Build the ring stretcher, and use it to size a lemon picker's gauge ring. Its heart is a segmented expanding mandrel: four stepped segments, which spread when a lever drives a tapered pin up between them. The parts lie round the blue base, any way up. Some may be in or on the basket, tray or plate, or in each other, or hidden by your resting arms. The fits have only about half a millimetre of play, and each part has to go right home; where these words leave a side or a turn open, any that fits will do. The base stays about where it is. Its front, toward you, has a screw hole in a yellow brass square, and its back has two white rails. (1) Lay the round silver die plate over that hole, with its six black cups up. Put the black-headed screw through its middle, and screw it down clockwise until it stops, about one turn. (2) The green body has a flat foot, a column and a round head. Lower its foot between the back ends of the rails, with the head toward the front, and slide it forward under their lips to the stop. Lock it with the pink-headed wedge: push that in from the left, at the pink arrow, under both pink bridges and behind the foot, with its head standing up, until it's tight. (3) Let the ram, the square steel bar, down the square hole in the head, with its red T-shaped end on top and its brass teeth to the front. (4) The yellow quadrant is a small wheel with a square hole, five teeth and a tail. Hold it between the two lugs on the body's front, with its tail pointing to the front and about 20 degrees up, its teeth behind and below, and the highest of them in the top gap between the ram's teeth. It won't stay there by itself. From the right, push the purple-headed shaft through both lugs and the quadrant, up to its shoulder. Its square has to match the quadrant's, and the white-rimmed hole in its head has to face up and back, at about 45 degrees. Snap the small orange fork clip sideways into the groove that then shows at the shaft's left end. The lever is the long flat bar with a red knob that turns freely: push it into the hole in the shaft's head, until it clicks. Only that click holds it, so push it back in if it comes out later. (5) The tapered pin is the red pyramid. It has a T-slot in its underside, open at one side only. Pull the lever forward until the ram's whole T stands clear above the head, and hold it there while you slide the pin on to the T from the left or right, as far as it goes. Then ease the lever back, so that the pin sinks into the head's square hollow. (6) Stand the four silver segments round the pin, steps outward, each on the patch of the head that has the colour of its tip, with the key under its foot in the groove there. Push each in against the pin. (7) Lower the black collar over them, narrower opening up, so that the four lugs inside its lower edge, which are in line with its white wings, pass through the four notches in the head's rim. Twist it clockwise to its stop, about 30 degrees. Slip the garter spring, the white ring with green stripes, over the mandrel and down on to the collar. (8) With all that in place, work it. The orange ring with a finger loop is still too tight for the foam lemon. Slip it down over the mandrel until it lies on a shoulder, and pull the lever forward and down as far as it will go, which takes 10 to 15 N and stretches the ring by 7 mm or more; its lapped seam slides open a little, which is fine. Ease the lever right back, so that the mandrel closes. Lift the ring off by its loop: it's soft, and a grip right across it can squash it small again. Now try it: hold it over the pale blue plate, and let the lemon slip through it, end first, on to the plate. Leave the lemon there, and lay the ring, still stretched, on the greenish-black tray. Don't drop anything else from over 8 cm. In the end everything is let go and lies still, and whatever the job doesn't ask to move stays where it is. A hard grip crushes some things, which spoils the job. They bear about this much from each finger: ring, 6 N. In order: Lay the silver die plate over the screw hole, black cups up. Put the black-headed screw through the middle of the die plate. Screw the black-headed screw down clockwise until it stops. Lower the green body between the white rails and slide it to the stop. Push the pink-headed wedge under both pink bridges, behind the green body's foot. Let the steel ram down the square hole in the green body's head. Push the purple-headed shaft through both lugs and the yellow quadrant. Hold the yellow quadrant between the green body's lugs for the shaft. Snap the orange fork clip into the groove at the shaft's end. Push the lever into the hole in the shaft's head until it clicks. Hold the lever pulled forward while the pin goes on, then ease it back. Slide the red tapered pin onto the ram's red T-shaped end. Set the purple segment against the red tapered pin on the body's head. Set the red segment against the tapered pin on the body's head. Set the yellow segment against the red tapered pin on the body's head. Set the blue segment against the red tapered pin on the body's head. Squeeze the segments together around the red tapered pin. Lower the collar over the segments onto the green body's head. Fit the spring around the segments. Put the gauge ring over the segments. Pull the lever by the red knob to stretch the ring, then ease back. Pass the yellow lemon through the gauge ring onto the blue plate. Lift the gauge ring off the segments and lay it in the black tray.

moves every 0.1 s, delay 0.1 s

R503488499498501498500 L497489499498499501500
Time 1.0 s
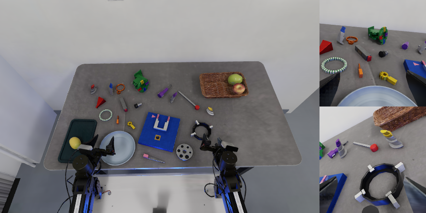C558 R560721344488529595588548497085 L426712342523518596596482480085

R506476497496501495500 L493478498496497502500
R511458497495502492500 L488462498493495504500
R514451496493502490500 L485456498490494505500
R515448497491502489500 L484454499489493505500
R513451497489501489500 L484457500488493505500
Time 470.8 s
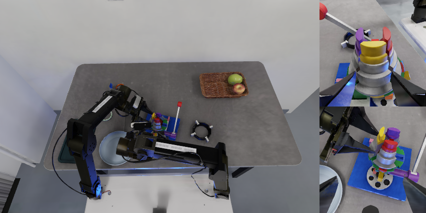C558 R482687335501569572600499499084 L484705362585548479475503403044

L499508500500499503490
L499508499500500504490
L498508499500500504490
L498508499500500504490
L498508499499499503490
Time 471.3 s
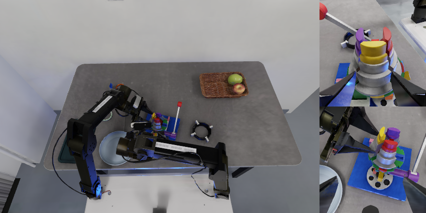C558 R482687335501569572600499499084 L484705362585548479475503403044

L498508499499499503490
L498508499499500504490
L498508499499500504490
L498508499499500504490
L498508499499499503490
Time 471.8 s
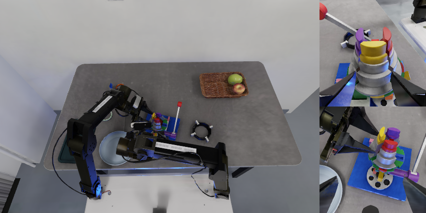C558 R482687335501569572600499499084 L484705362585548479475503403044

L498508499499499503490
L498508499499499504490
L498508499499500504490
L498508499499500504490
L498508499499500504490
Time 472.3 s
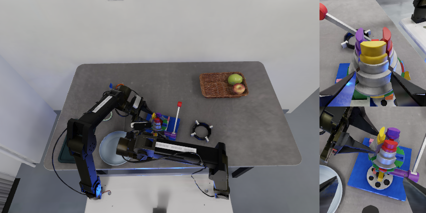C558 R482687335501569572600499499084 L484705362586548479475503403044

L498508499499499504490
L498508499499499504490
L499505498499500503490
L500502498
L501501497499500502490
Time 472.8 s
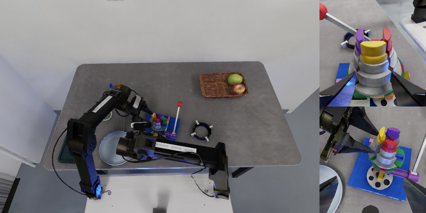C558 R482687335501569572600499499084 L484705362585548479475503403044

L501499497
L500500498
L500500497
L500500497
L500500497
L500500498
L500500498
L500500498
L500500498
L500500498
L500500498
hold
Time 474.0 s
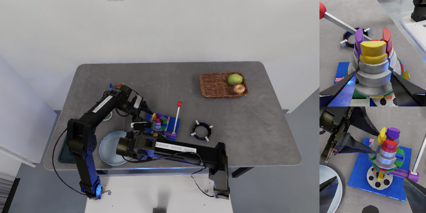C558 R482687335501569572600499499084 L484705361584550479475502403044

hold
L501497500
L501497500
L501497500
L501497500
L501497500
L501497500
L501497500
L501497500
L501498500
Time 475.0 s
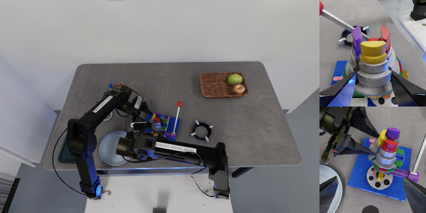C558 R482687335501569572600499499084 L485706361584550479475501403044

hold
hold
hold
hold
L500500501
L501500501
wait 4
L500500502
L500500502
hold
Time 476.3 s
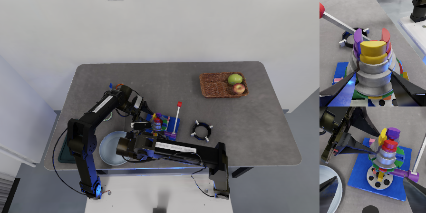C558 R482687335501569572600499499084 L485705361584549479475501403044

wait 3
L500502500
L500504500499500500490
L499506500
L499507500
L498507501
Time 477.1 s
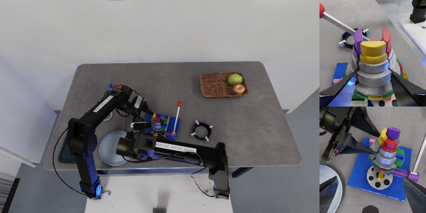C558 R482687335501569572600499499084 L485706361585548478474500403044

L497505501501500500490
L497505501
L497505501
L497505501
L498505501
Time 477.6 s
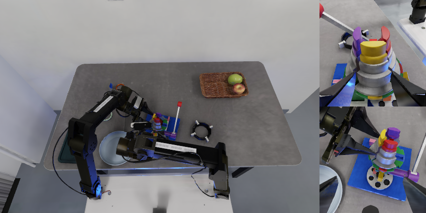C558 R482687335501569572600499499084 L485706361585547478474501403044

L498505501
L498505501
L497505501
L497505501
L498505501
L498505501
L498504501
L498505501
L498505501
L498505501
L498505501
L498505501
L500500500500500500490
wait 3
L498504501501500502490
L496507502501499504490
L494509503502499505490
L495509503502499505490
L495509502501499505490
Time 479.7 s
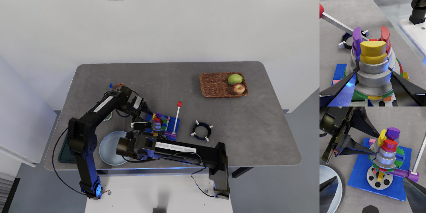C558 R482687335501569572600499499084 L485706361586547478474501403044

L495509502501499505490
L494508501501499505490
L494508501501499505490
L495509502501499505490
L495508503501499505490
L495508503501499505490
L495508504501499505490
L496508504501499505490
L496508504501499504490
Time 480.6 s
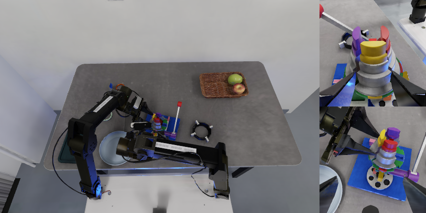C558 R482687335501569572600499499084 L485706361585547478474502403044

L496508505501499504490
L496508505501499504490
L496508504501499504490
L496508503501499504490
L495508503501499504490
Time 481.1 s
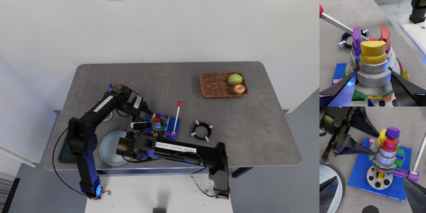C558 R482687335501569572600499499084 L485706361585547477474501403044

L495508502501499504490
L495508502501499504490
L495508503501499504490
L496508503501499504490
L496508503501499504490
L495508503501499504490
L495508503501499504490
L496508502501499504490
L496508503501499504490
L495508503501499505490
L495508503501499505490
L496508503501499505490
L496508503501499504490
L496508503501499504490
L496508503501499504490
L495508503501499504490
L496508503501499504490
L496508503501499504490
L496508503501499504490
L496508503501499504490
L496508503501499504490
L496508503501499504490
L497504502501499503490
L497500501
L498498501500499502490
L499496501
L499496500
L500496500
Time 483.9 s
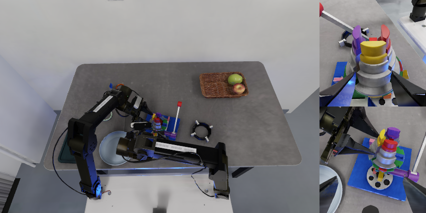C558 R482687335501569572600499499084 L484706361584549478474501403044

L500496500
L500496500
L500496500
L500496500
L500496500
L500497500
L500497500
L500497500
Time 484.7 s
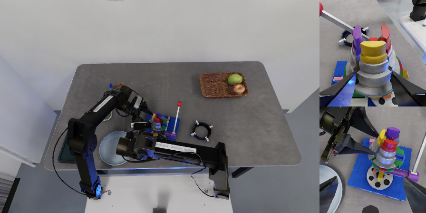C558 R482687335501569572600499499084 L484706361584550478474501403044

L500497500
L500497500
L500497500
L500497500
L500497500
L500498500
L500497500
L500498501
L500498500
L500498500
L500498500
L500498500
L500498500
L500498500
L500498500
L500500500
L500501501
L500502501
L500503501499500499490
L500502501
L500501501500500498490
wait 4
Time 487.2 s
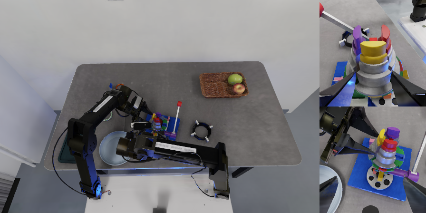C558 R482687335501569572600499499084 L484706361585549478475501403044

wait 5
L499504501500500502490
L498507502501499503490
L498506501501499503490
L498506500501500503490
L498506500501500503490
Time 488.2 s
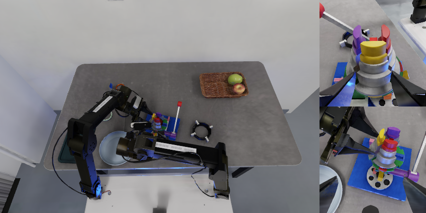C558 R482687335501569572600499499084 L484706361585547479475501403044

L497506499501500503490
L498506500501500503490
L498506501501500504490
L498506501501500504490
L498506502501500504490
L499506502501500503490
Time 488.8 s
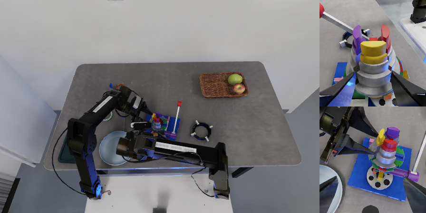C558 R482687335501569572600499499084 L484706361585547479475501403044

L499505503501500503490
L499505503501500503490
L499506503501500503490
L499506502502500503490
L499505502502500503490
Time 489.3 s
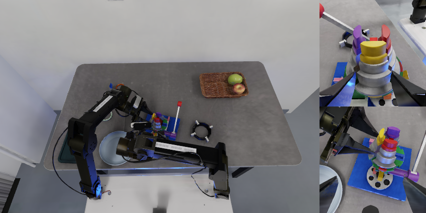C558 R482687335501569572600499499084 L484706361585547478475501403044

L498506502502500503490
L498506501502500503490
L498506501502500503490
L498506501502500503490
L498506501502500503490
L498506501502499504490
L498506501501499504490
L498506501501500504490
L498506501501500504490
L498506501501500503490
L498506501501500503490
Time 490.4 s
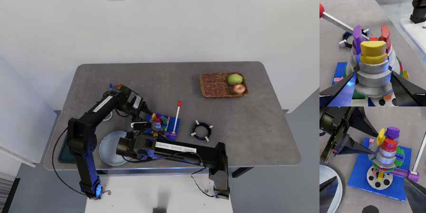C558 R482687335501569572600499499084 L484706361585547478475501403044

L498506501501500503490
L499505501501500503490
L498506501501500503490
L498506501501500503490
L498506501501500503490
L498506501501500503490
L498506501501500503490
L499505501501500503490
L499503501501500502490
L500500500500500500490
L500501500500500500524
L500501500500500500524
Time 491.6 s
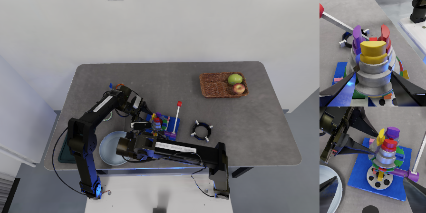C558 R482687335501569572600499499084 L484706361585548478475501403045

L501500499500500500521
L505492494498501496500
L506491493497502495500
L506490493497502495500
L506490493497502495500
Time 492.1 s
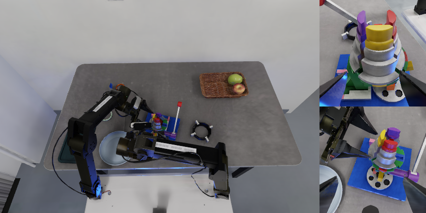C558 R482687335501569572600499499084 L482709363583552481476503403067

L506490493497501495500
L506490493497501495500
L506490493497502495500
L506489493497502495500
L506489493497501495500
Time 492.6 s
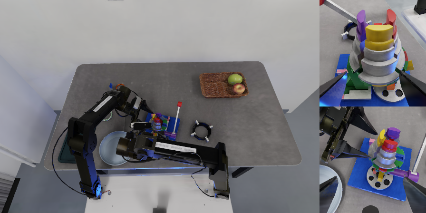C558 R482687335501569572600499499084 L482709363583552481476503403067

L506490493496501495500
L506490493497502495500
L506489493497502495500
L506489493497501495500
L506490493496501495500
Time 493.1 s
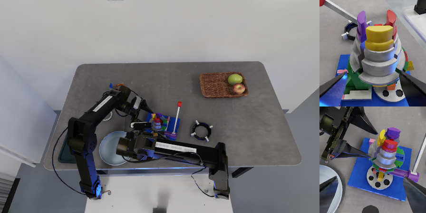C558 R482687335501569572600499499084 L482709363583552481476503403067

L506490493496501495500
L506489493497502495500
L506489493497502495500
L506489493497501495500
L506490493497501495500
L506490493497501495500
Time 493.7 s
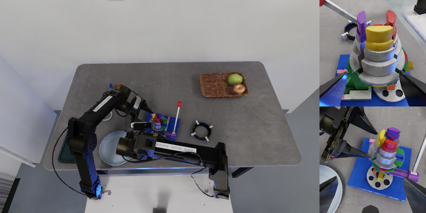C558 R482687335501569572600499499084 L482709363583552481476503403067

L506489493497502495500
L506489492497502495500
L506489493497501495500
L506490493496501495500
L506490492497502495500
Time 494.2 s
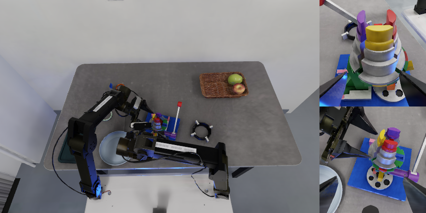C558 R482687335501569572600499499084 L482709363583552481476503403067

L506489493497502495500
L506489493497501495500
L506489493497501495500
L506490493497501495500
L502484494497502495500
L497480495497502495500
L490474497496501495500
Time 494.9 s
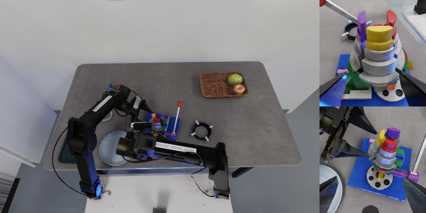C558 R482687335501569572600499499084 L482708364583552481476504403067

L487473497496501495500
L491476495496502495500
L497480493496502495500
L503486492496502495500
L506488493496501494500
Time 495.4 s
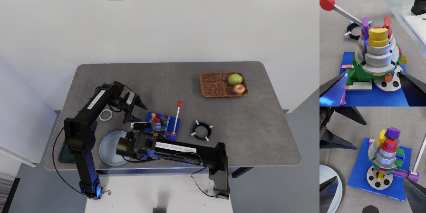C558 R482687335501569572600499499084 L475702365583553481476503403067

L507489493497501494500
L507489493497501494500
L507489494497501494500
L507489494497501494500
L507489494497501494500
L507489494497501494500
L507489494496501494500
L506491495497500496500
L503494496498500497500
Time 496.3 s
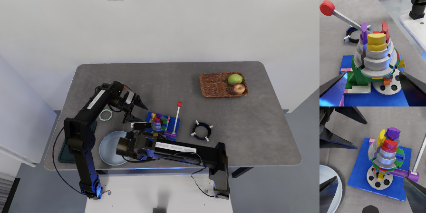C558 R482687335501569572600499499084 L476701365584550480475502403067

L503495497
L503495497
L503495497
L503495497
L503495497
L503495497
L502496498
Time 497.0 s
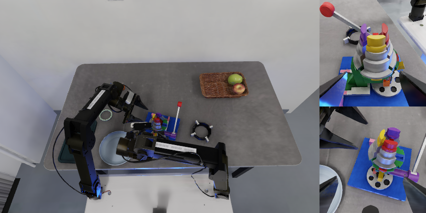C558 R482687335501569572600499499084 L476700364585549479475502403067

L501497499
hold
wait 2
L495503510500497500500
L489506521500493499500
L483510531500490498495
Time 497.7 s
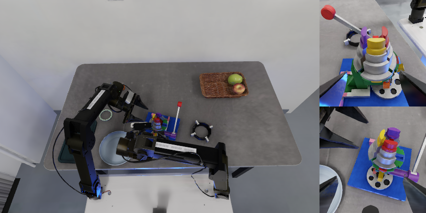C558 R482687335501569572600499499084 L476700365586548480477502403067

L480513534500488498495
L481513532500489498500
L480512531500489497495
L478513531500489497496
L476513531500489497500
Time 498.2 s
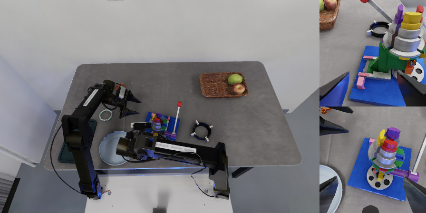C558 R482687335501569572600499499084 L466705379589545496494502400060

L475512530500489497500
L474512529500490497500
L473512528500490497500
L472513526500490497494
L470512525501490497494
